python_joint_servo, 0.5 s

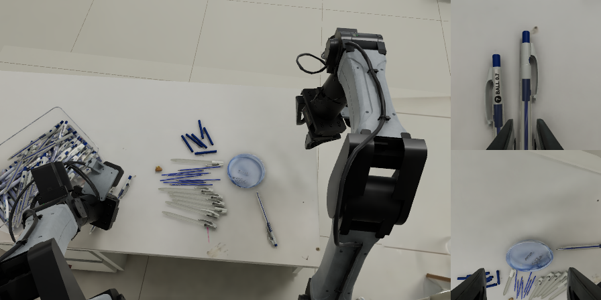R joints -7 116 104 -82 -13 72, 371 -200 138, -5 23 -97, -98 -18 1, 60. L joints 24 80 29 -17 22 42, 264 240 26, 47 -20 -86, -39 -92 0, 17. Camera -35 -16 839, 46 -1 -89, -2 -100 0
right.servo_j([-0.128, 2.022, 1.814, -1.439, -0.222, 1.260])
right.gripper.move(0.060)
left.servo_j([0.423, 1.395, 0.508, -0.300, 0.391, 0.741])
left.gripper.move(0.017)

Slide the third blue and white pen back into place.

left.servo_j([0.424, 1.437, 0.494, -0.254, 0.392, 0.753])
